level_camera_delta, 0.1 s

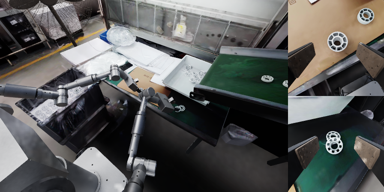R 232 751 524, 81 56 15, 27 -15 -95, 66. L -53 747 700, 45 87 22, 45 -1 -89, 77. Camera 814, 0 77 64, 100 0 0

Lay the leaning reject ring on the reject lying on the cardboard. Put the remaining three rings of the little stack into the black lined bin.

R500500500500500500501 L500504500500500500501
